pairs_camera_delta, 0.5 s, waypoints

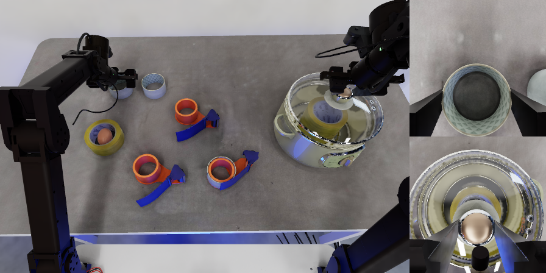R 340 -109 605, 3 22 98, 100 8 -5, 46. L -300 -187 863, 1 -1 100, 100 0 -1, 79. Camera 687, 0 -51 -86

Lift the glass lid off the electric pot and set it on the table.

R: position x=+1 y=-6 z=-4 rotation rx=+1.5 ry=+0.4 rz=-0.2 grip=-44 | L: rotation rx=+0.1 ry=+0.0 rz=+0.0 grip=-40
